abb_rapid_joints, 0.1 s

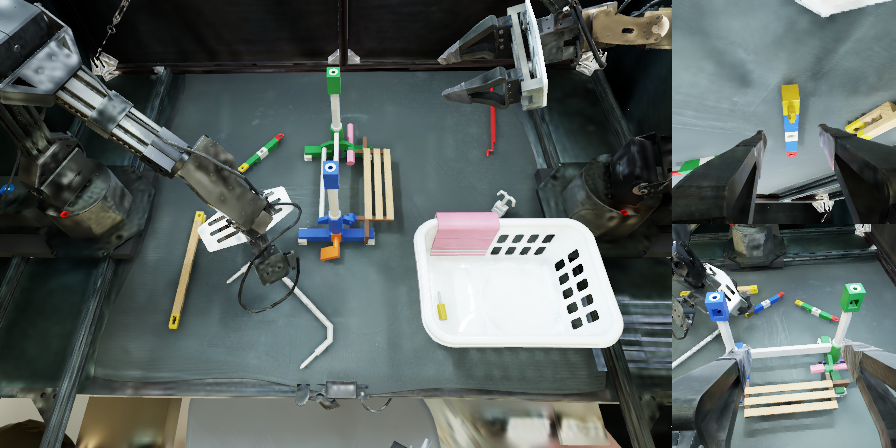R joints -14 -46 52 32 16 -35, 44 -144 300, 7 94 -33, 100 -7 2, 59. L joints -19 17 24 18 74 28, -25 184 43, 42 27 -87, -53 85 0, 35. Camera -399 -5 674, 50 2 -87, 1 -100 -2
T_ROB_R: MoveAbsJ [-14.3,-46.3,51.7,32.4,15.8,-35.3], vmax, fine, tool0;
T_ROB_R: g_MoveTo 59.1;
T_ROB_L: MoveAbsJ [-19.3,17.3,24.2,18.3,73.6,28.3], vmax, fine, tool0;
T_ROB_L: g_MoveTo 34.9;

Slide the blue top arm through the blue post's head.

T_ROB_R: g_MoveTo 59.6;
T_ROB_L: MoveAbsJ [-18.2,18.3,26.4,19.0,70.8,27.7], vmax, fine, tool0;
T_ROB_L: g_MoveTo 33.7;
